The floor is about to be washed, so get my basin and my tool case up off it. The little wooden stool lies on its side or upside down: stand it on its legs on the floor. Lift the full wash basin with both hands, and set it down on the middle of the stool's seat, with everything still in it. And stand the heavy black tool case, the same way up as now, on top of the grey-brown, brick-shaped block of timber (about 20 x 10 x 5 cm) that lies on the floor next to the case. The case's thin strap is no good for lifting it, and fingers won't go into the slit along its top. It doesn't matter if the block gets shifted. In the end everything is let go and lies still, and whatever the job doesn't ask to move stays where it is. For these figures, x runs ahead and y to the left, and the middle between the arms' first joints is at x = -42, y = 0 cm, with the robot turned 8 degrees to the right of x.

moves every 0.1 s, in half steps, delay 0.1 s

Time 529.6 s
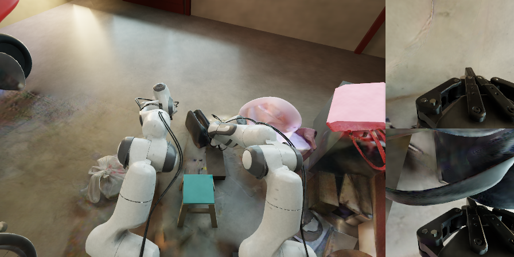C550 R543773464469586540471451583000e576656343 L471754481510597524519475595000e463660350

R444500455479536514500
R430498446475536519500
R416498437473534523500
R405498436472532525500
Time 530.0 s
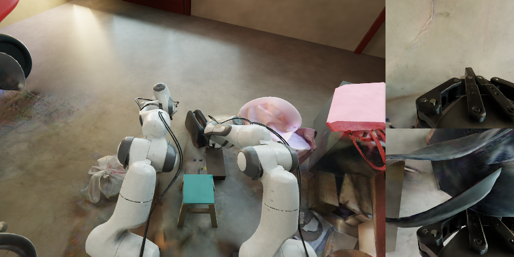C550 R539774462471587539487456589000e571655343 L471754481510597524519475595000e463660350

R405496440472530525500
R405496449473528523500
R405496455474526523500
R414496461479522522500
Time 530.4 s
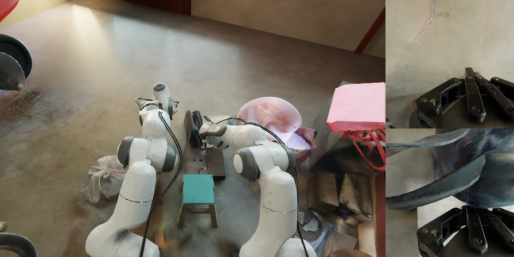C550 R530774457468588535504464593000e567653341 L471754481510597524519475595000e463660350

R421496466482518519500
R438494474484512515500
R450494477487508512500
R472494479490506510514
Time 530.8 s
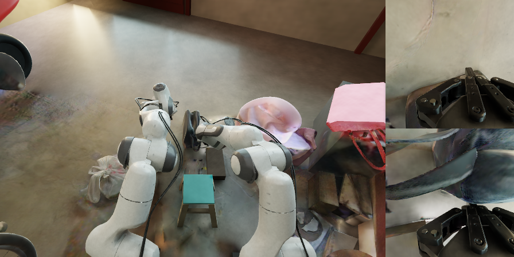C550 R524774454465588533512470595000e565653341 L471754481510597524519475595000e463660350

R490494479492504508500
R507496487492504510517 L504514499
R524496501493502513509 L507526497
R523500527492500519534 L513544497
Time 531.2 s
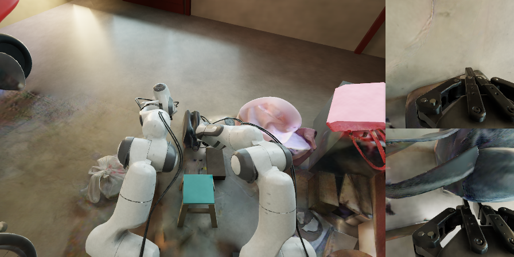C550 R524775453464588531514472595018e565653341 L472754481510597523519475595000e464661350

R519504553491500523529 L517554498
R508510577490500527540 L518560500
R494518593492500529540 L521562505
R488526585493500525540 L521554507507500497500
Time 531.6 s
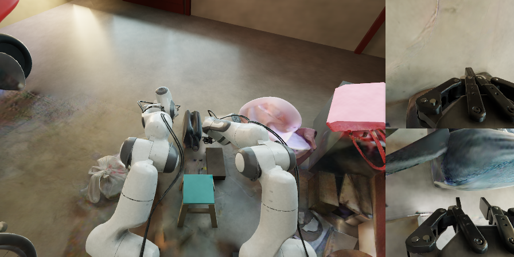C550 R528773459457586527516477596042e570656343 L473762479509597521520478595000e465663351

R486528575495500523540 L519548508507498495500
R485524552496500518533 L514528509507498495500
R486516536497500514524 L510512508507498495500
R487510522498500510516 L508502510507498495500
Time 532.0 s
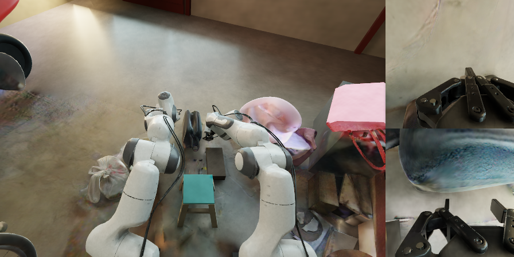C550 R528776467451583525517481597076e572665348 L475769479508597521520477595000e466667353

R489504514498500508507 L508496510505500495500
R492504508498500508500 L507496508505500495500
R493504505499500506500 L507496508505500495500
R497506505499502506500 L507498508505500495500
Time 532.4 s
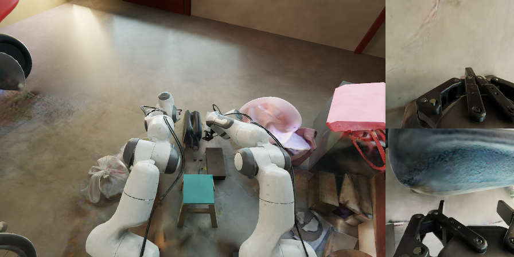C550 R527776469449583525517481597088e572668349 L475769479508597522520477595000e466667353

R499506504 L503500503
R500504502
L497502497
L497502495
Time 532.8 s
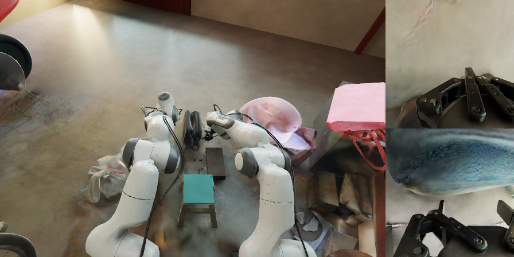C550 R527777469448582525518482597088e573669350 L476769481510597524519474595000e465667353

L499500494
L501500494
L503498495
L501496496
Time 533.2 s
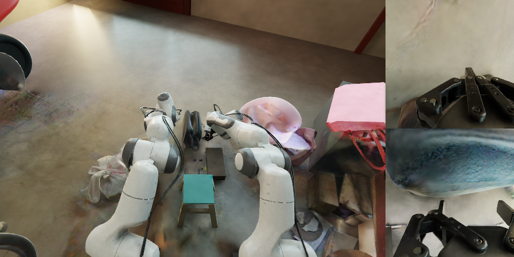C550 R526777470447581525518482597088e573669350 L476770481511596524519474595000e465667353

L501496496
L500496498
L501496496
L500496498
hold
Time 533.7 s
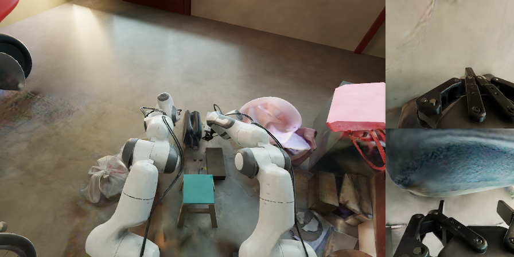C550 R526777470447581525518482597088e573669350 L476769480511596524519474595000e465667353

hold
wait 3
R500502502500496500500 L508508493498494502500
R499506506502490500500 L517516489496490501500
R497512514504482501500 L531530480494480501500
